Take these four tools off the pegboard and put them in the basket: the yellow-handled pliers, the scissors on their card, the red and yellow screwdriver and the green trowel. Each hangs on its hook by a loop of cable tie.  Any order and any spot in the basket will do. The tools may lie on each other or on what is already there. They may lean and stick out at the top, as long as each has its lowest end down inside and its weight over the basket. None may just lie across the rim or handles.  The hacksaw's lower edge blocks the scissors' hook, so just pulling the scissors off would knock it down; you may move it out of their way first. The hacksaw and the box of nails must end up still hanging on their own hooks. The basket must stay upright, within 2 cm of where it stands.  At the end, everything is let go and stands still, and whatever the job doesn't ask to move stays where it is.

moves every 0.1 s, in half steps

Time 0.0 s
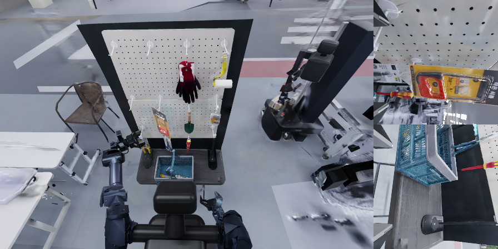C547 R526802362469532589595518527107e541744237 L419726435590498543543501410107e395729329

R496484509502500499464
R493470520506500498464
R482434544512500497471e538506511
R474408560514498496490e549510520
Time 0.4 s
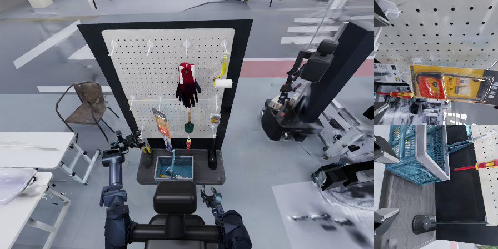C547 R525794367470529591595516527072e543745238 L419726435590498543543501410107e395729329

R465386571517494494500
R464382576519498495500
R464382577521498494500e534526553
R465384579520498497500e546528567
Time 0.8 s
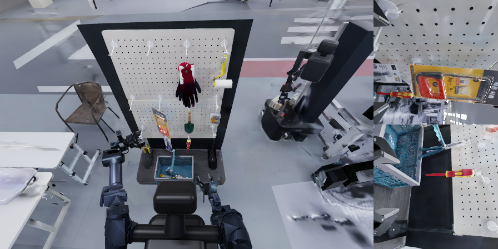C547 R519772382470519593595508529071e548749247 L419726435590498543543501410107e395729329

R457398588518496497500
R448410596519498501500
R441428608517500504500e497532616
R437442614516502506500e498524629
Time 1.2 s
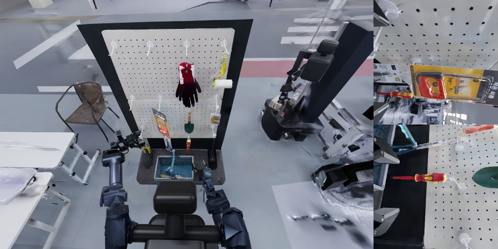C547 R509757402470508595595506530071e549755266 L419726435590498543543501410107e395729329

R435446614516500504500
R435446614516500506500
R445456605514500505500e481496619
R454466595509500502500e496486611
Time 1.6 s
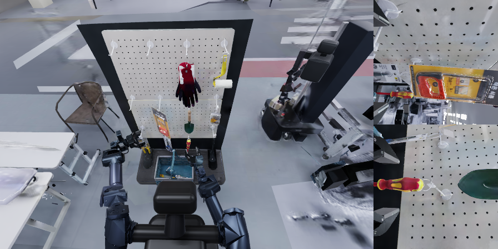C547 R498748423470498596595507530071e545756289 L419726435590498543543501410107e395729329

R468480576
R473486563
R482496544e510484553
R489496528e526486543
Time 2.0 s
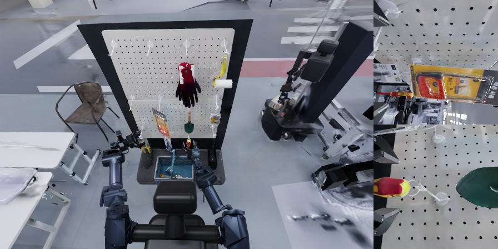C547 R494746434471497596595507530071e544753302 L419726435590498543543501410107e395729329

R495498514
R495498503
hold
hold
hold
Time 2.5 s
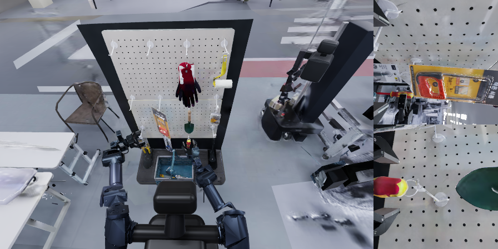C547 R493746435470497595595506530071e546752305 L419726435590498543543501410107e395729329

R498500501501500502460
R500500500501500502460
R500500500500500500460e519496510
R498500501500500500460e519496510
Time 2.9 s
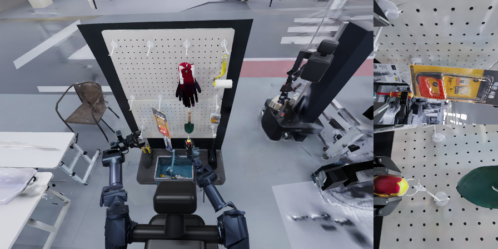C547 R493746435470496595595507530032e548752305 L419726435590498543543501410107e395729329

R498498501499500498469
R498500499500500500469
R498500499500500500469
hold
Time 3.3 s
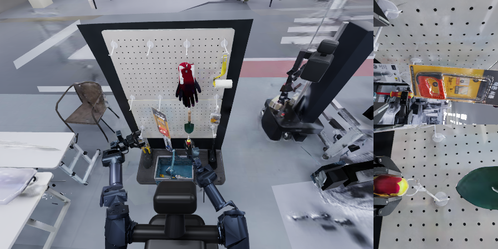C547 R493746435471496596595506530032e549752306 L419726435590498543543501410107e395729329

hold
hold
R499496498
R501492498
R501486487e532494504
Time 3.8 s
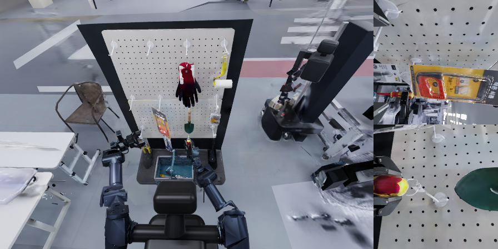C547 R493745435471497596595507529032e550752305 L419726435590498543543501410107e395729329

R503484479e542494502
R497488464
R493496450500500500490
R494532454484508494490
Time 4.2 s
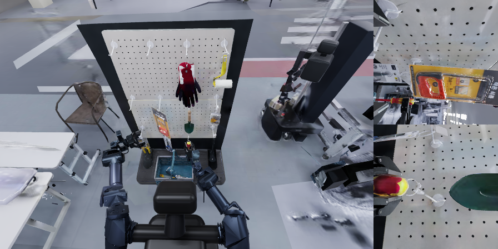C547 R494745427473500596596506527032e555752303 L419726435590498543543501410107e395729329

R493556465472514489490e505502488
R487570474466520488490e486500508
R483580482461522485490
R480582487457524484490
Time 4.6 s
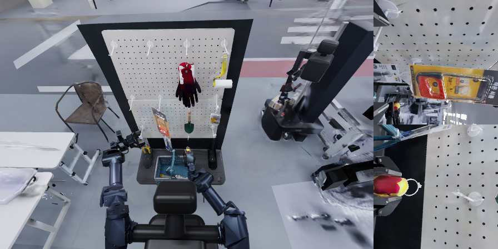C547 R492762422489528595599501511032e550752303 L419726435590498543543501410107e395729329

R482582488457526484490
R487584491457526484490e439488543
R489586490457526484490e440480549
R491578498463520485490
